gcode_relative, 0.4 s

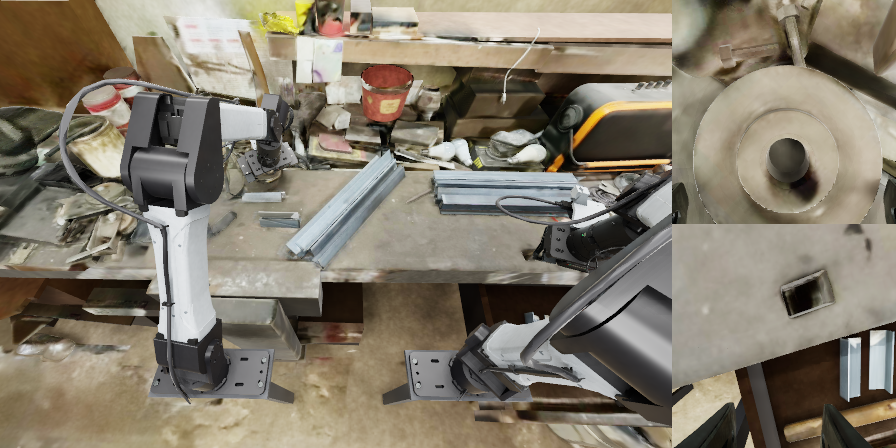R 196 -417 91, 29 -9 -95, -31 -95 -1, 42. L 508 205 29, 41 26 -87, 54 -84 0, 97. Camera -62 3 561, 58 1 -81, 1 -100 0

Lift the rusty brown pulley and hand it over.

T1 G91 G1 X62.2 Y80.9 Z2.2 A0.7 B1.0 C-11.4 S42.2
T2 G91 G1 X12.4 Y5.5 Z-5.7 A0.0 B0.1 C-0.1 S97.5
